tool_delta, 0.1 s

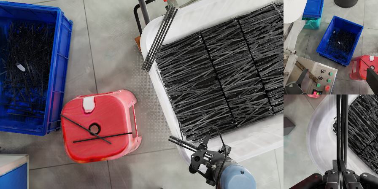R 205 1057 -192, 0 100 0, 41 0 91, 5. L -559 472 -287, -17 87 47, 95 1 31, 88. Camera 1596, -2 100 2, 100 2 0

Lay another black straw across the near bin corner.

R500501503500500500499
